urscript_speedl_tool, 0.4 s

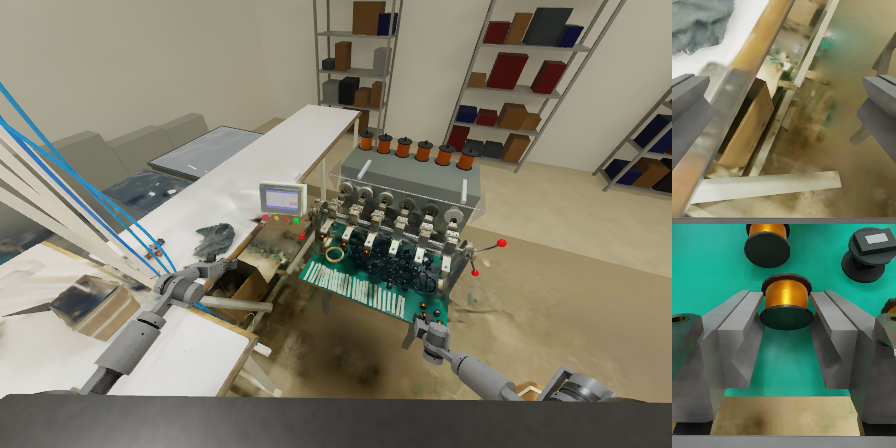R 397 1018 439, 29 70 65, 92 -1 -40, 26. L -474 801 587, 0 69 73, 100 0 -1, 74. Base. Camera 1036, 0 70 71, 100 0 0

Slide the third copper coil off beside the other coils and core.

speedl(in_tool([-0.003, -0.004, 0.000, 0.01, -0.02, 0.00]), a=5) # right
rq_move(88) # right
speedl(in_tool([0.000, 0.000, 0.000, 0.00, 0.00, 0.00]), a=5) # left
rq_move(0) # left
set_base([0.000, 0.000, -0.002])
